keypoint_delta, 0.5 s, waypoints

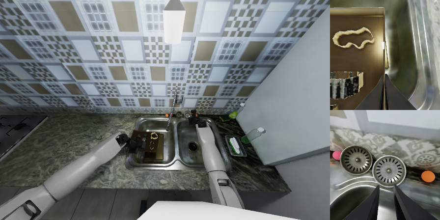R 252 740 570, -21 56 80, 97 1 24, 24. L -186 758 258, 47 88 -5, -12 0 -99, 2. Base. Camera 805, 0 74 67, 100 0 0

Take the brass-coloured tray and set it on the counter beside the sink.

R504503509497501499505500502 L310507503501500511497501502 B500500500
